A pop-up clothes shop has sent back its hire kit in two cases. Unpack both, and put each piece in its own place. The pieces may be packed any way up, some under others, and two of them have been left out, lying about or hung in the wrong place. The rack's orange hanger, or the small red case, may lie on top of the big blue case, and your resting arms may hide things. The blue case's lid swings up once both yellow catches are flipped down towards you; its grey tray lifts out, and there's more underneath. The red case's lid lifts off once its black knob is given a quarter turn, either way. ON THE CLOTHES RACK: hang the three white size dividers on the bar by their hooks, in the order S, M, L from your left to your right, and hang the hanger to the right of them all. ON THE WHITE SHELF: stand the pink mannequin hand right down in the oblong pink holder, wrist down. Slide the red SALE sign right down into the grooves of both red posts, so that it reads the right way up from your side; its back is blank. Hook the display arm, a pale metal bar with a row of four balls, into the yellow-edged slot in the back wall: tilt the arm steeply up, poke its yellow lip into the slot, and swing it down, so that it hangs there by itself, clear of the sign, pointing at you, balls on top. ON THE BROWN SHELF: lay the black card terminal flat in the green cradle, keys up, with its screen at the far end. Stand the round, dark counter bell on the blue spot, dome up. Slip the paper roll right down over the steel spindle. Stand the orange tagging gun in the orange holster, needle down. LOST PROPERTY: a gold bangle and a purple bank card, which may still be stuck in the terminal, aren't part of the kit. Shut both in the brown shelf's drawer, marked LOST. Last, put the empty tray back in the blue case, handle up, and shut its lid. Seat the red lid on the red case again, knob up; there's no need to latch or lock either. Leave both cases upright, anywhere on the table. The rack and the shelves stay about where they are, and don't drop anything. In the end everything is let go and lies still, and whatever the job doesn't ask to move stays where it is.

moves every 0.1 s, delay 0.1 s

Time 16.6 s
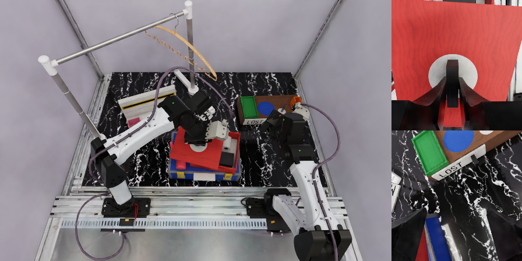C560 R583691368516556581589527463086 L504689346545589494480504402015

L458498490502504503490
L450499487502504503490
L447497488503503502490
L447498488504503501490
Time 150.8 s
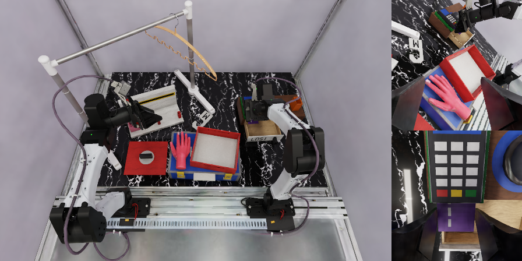C560 R571721399498585552600498508050 L468664366585513551550447431078

R501500481496500500490
R501501478495500500490
R501500477495501500490
R502501474495501499490
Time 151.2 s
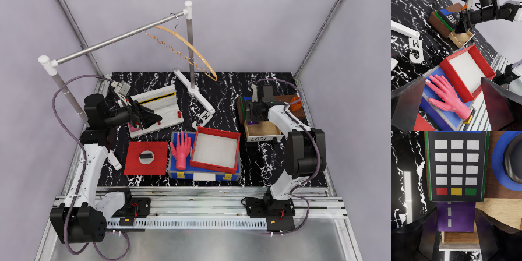C560 R571721398497584554600498508050 L468664366585513551550447431078

R501501474495501499490
R501500474494500500490
R500500476495500500490
R500500475495500500490
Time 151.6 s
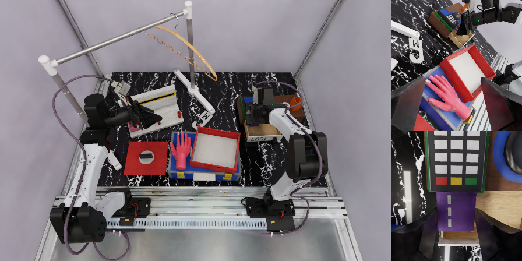C560 R572721395498584553600498508050 L468664366585513551550447431078

R500500476495501500490
R500499477495500500490
R500499478495500500490
R499499478496500500490
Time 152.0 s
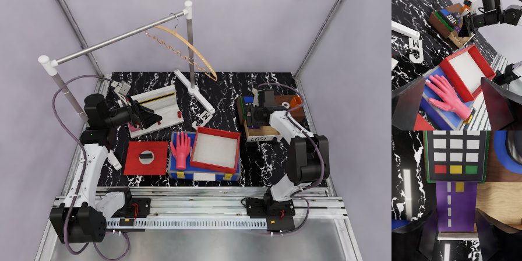C560 R572721392498585553600498508050 L468664366585513551550447431078

R500499480496500500490
R499498483496500500490
R499498487496500500490
R499495490
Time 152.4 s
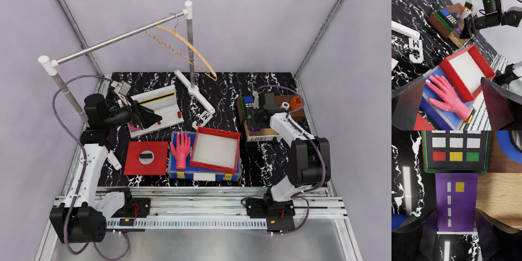C560 R572722389498586551600498508050 L468664366585513551550447431078

R499495490
R499495490
R498495492
R498493498
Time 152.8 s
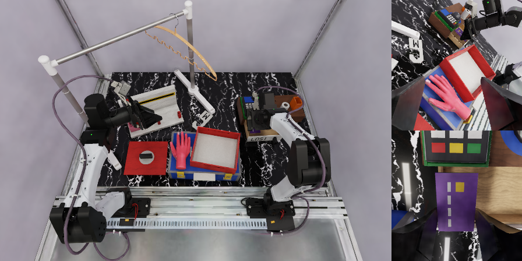C560 R572723386498588547600498509050 L468664366585513551550447431078

R499494502
R499495504
R500497504
R500498504
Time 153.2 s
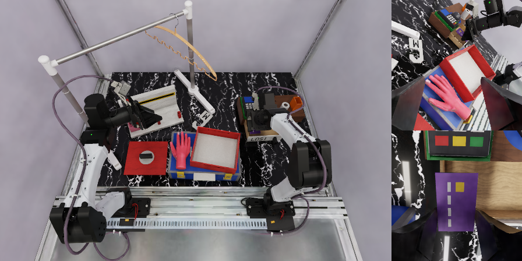C560 R572722386498588548600497509050 L468664366585513551550447431078

R500498504
R500498504
R500498504
R500498504
R500498504
R500498503
R500499502
R500499502
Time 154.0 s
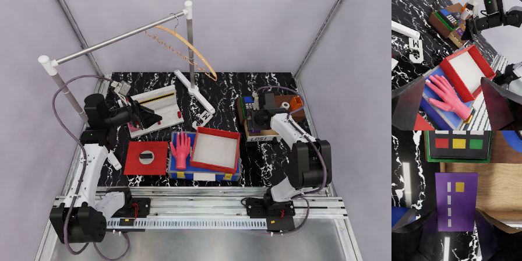C560 R572721386498587549600498509050 L468664366585513551550447431078

hold
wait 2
R505500488493500500490
R511500476486500499490
R517494473480501499490
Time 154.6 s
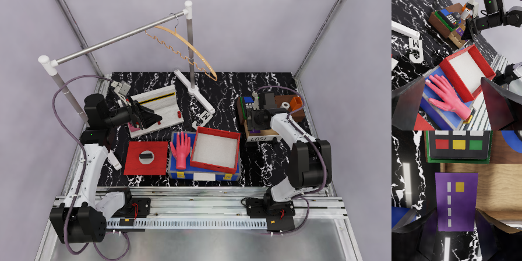C560 R572721385498588547600498509050 L468664366585513551550447431078

R522490474477502499490
R518490489480501500490
R511497497482499500490
R505505498484497500490
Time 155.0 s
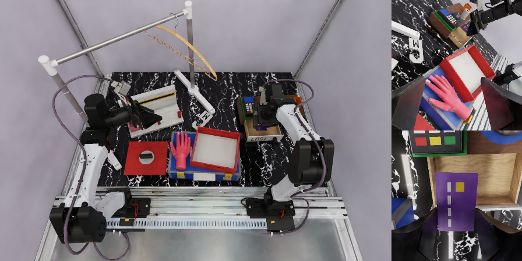C560 R578714386500592539600498504050 L468664366585513551550447431078

R501511498488496500490
R501515498491496500490
R501516500494497500490
R501515502495497501490
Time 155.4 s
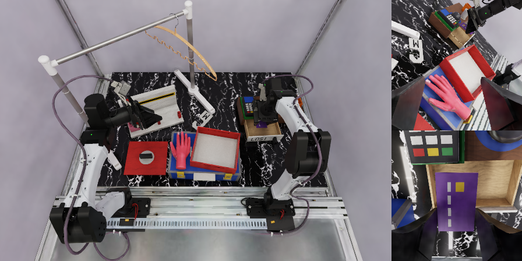C560 R578715388500595533600498504050 L468664366585513551550447431078

R501512502496497501490
R501512501496497501490
R502513499496498500490
R501516498496498500490
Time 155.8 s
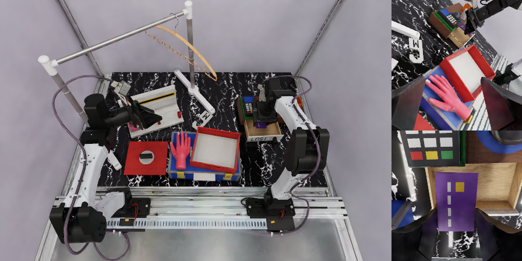C560 R578716388500595532600499505050 L468664366585513551550447431078

R502518497495498500490
R502518495495498500490
R502518493494498500490
R502516492494498500490
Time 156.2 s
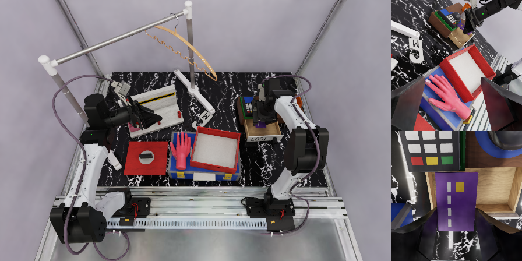C560 R578717390500594533600499505050 L468664366585513551550447431078

R502516491494498500490
R502516491494498500490
R502516491494498500490
R501515491494498500490
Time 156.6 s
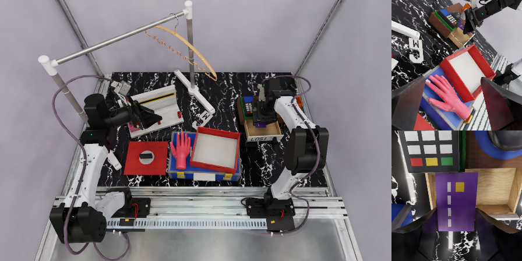C560 R578718389500595532600499505050 L468664366585513551550447431078

R500511493495498500490
R500505496497499500490
R500501497
R500499497
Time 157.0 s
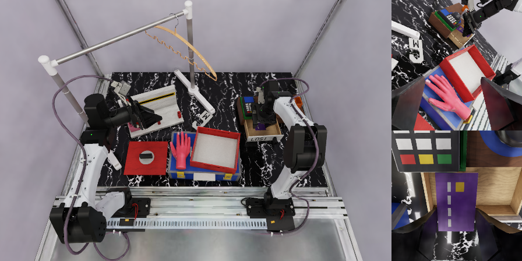C560 R578721388499596529600499507050 L468664366585513551550447431078

R500499498
R500499498
hold
hold
hold
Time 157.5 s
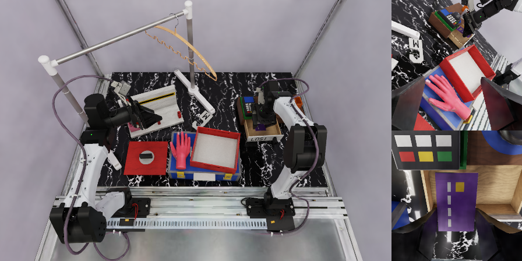C560 R578721387499596527600499507050 L468664366585513551550447431078

hold
hold
hold
R500499501
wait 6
R500503504502500500490
R500508507503500500490
R500513507503500500490
R500519505
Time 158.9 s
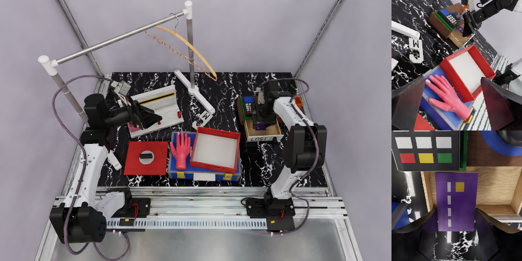C560 R578722388499596529600499507050 L468664366585513551550447431078

R500523503
R501524502
R501519502
R501517502
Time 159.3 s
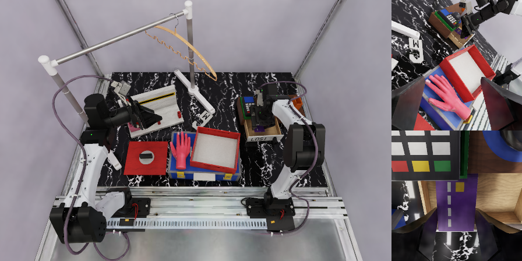C560 R578727388499596529600499507050 L468664366585513551550447431078

R501515502
R500517501
R500516500
R500515499498499500490
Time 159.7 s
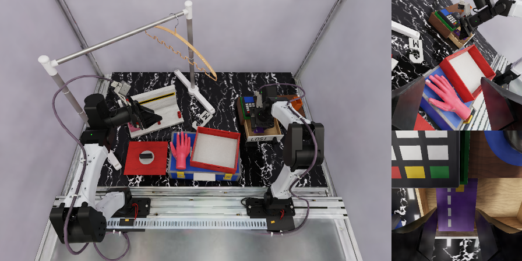C560 R578729389499595530600499507050 L468664366585513551550447431078

R501514498
R501515496498499500490
R501514495
R500512496
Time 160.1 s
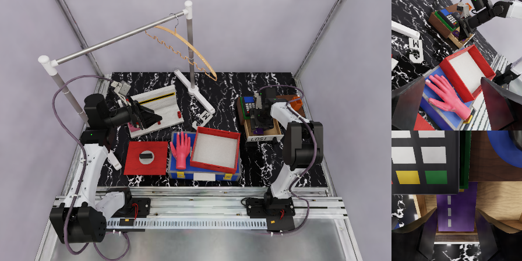C560 R579732388499596529600499506050 L468664366585513551550447431078

R500509498
R500508499
R500508498
R500508498
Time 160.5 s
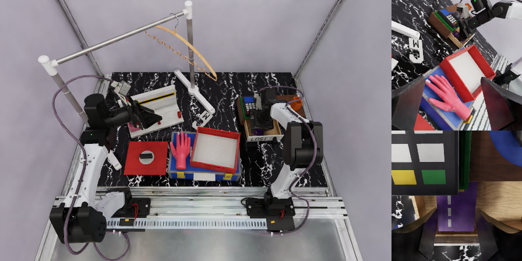C560 R579732388499596529600499506050 L468664366585513551550447431078

R500507497
R500504499
hold
hold
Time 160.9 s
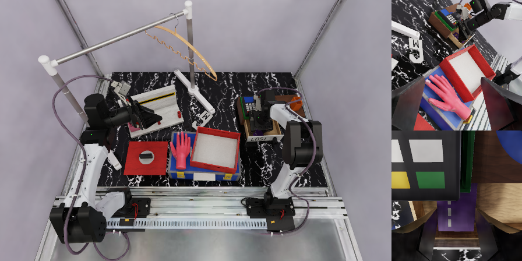C560 R579734387499596528600499507050 L468664366585513551550447431078

hold
hold
hold
R500499500499501500518 L499509495500503504463
R500499500499501500518 L497519490500507507463
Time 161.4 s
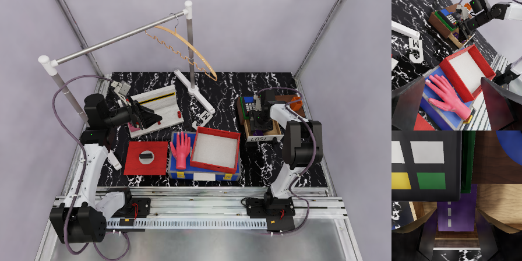C560 R579734388499596528600499507051 L468664366585513551550447431073

R500500498498501500516 L494528486500511512473
R500499496 L492532483500514515500
R500491493497501500500 L491531482501515518500
R500484491496501500500 L490528480503517518500
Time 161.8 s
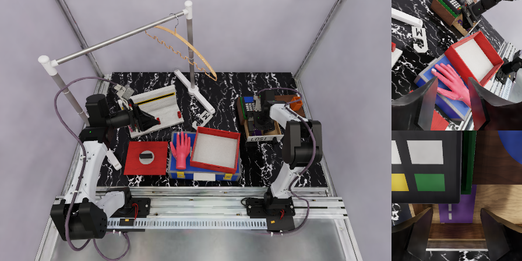C560 R579735387499596527600499507067 L465673364586525544551454427041

R500475491497500500500 L489528480504518519500
R500466495 L488529480503519519500
R500455498505499501500 L488530481503519520500
R500446498509497502500 L486530482504519521500
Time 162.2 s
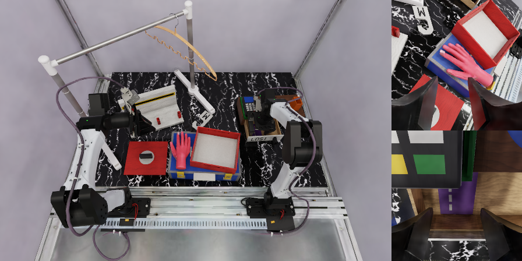C560 R579731384499598522600500507067 L461681361586539532546465418041

R501439493515496502500 L485529485504517521500
R502437489519494503500 L484527487504516520500
R502445486519494503500 L486523489503513517500
R502455479516494503500 L486524489503513518500
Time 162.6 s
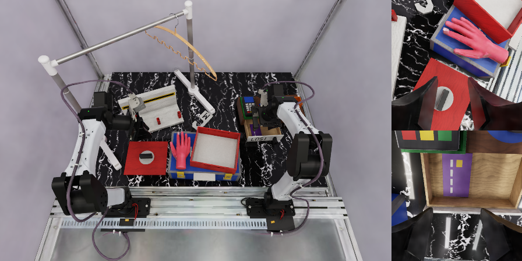C560 R580714383495592538599501511067 L457690359581554522540477411041

R502463477513495502500 L485525490503514520500
R501471480511496502500 L483528491503515522500
R501476483509497501500 L484531490503517522500
R500485489505498501500 L484532489502517523500
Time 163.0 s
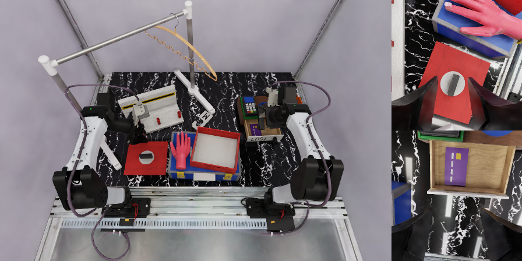C560 R581705378493587549599501513067 L453696358573566517533488407041

R500493493 L483534487502517523500
R499498495 L483537485500516523500
R499498496 L483539484499516523500
R498498496 L485535487500515521500
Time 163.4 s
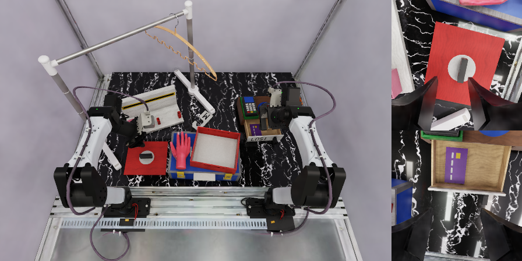C560 R581703377492586551599501514067 L447707355558581509519498402041

R498498497 L487532491501514520500
R499498497 L491530493501510515500
R499498497 L494527494500507510500
R499497498 L496524494499505507500
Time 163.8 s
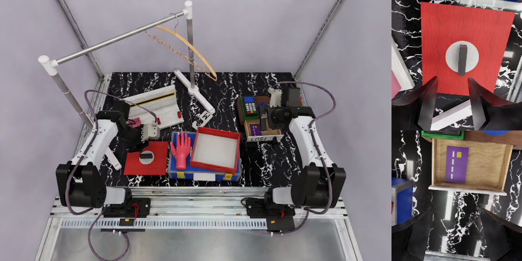C560 R581703376491586550599501515067 L445715354545589505508502400041

R499498499 L498519495499504505500
L500514495499504503500
L501512492497503502500
L501512490496502501500
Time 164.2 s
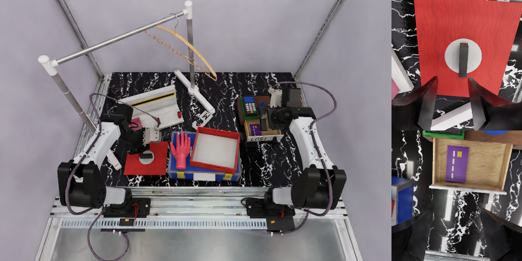C560 R581702376491586551599501515067 L444719354542590506505504400041

L502513488494502501500
L502514486494502501500
L502513487494502500500
L502510488495501500500
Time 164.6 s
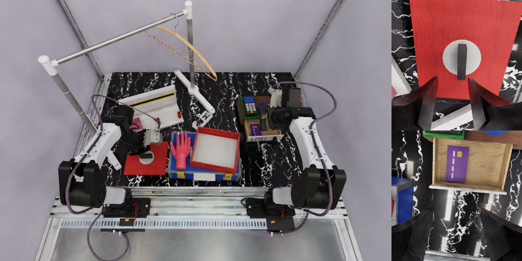C560 R581702376491586551599501515067 L444721353542591504505502400041

L502507490495501500500
L502506491496501500500
L502505490495501500500
L501505490495501500500
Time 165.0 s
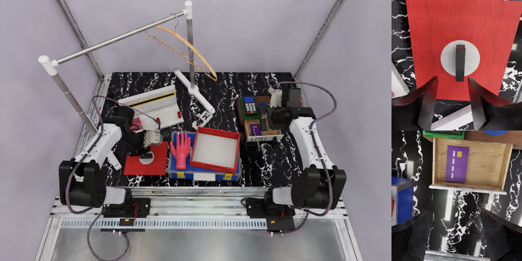C560 R581702376491586551599501515067 L444722353542591504505502400041

L501505490496501500500
L501504492497501500500
L501502494
L501499497
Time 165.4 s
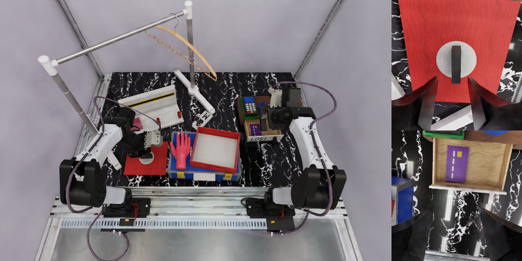C560 R581702376491586551599501515067 L445723351542591501504500400041

L500499498
L500499498
hold
hold
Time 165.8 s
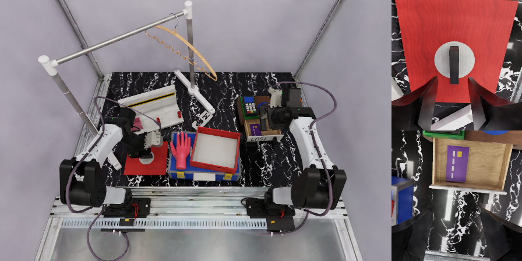C560 R581702376491586551599501515067 L444723350542591501504499400041

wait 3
L501504504
L503509506502500500500
L503512505
L503515504
L503514505
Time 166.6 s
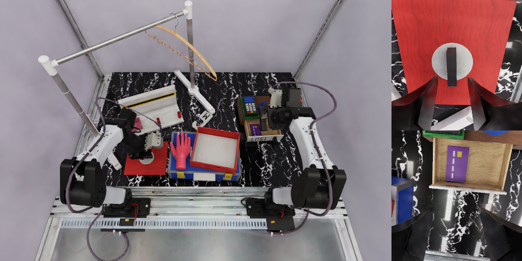C560 R581702376491586551599501515067 L445725349542591500502498400041

L502514506
L502513506
L502513506
L502513506
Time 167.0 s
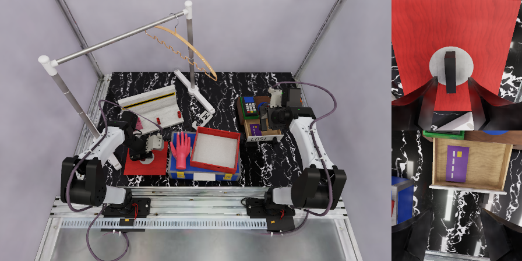C560 R581702376491586551599501515067 L445729349542591500502499400041

L502513506
L502510506
L501509504500498500500
L501509502
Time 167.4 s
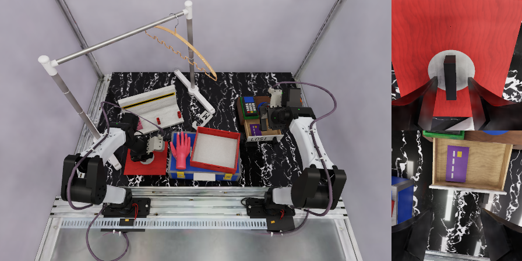C560 R581702376491586551599501515067 L446731350542591500501499400041

L501509501
L501507501
L501504503
L501503504
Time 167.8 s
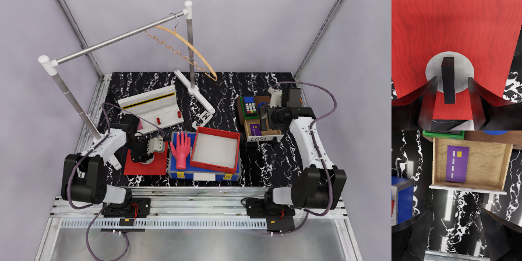C560 R581702376491586551599501515067 L446732349542591499501499400041

L501503503
L501503503
L500503503
L500503502
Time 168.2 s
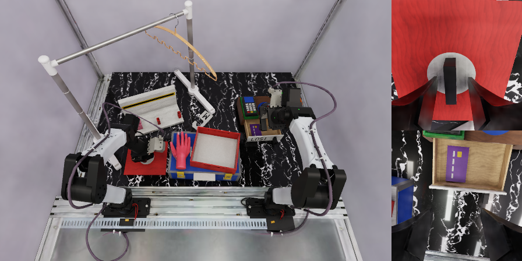C560 R581702376491586551599501515067 L446733350542591500503499400041

hold
hold
hold
hold
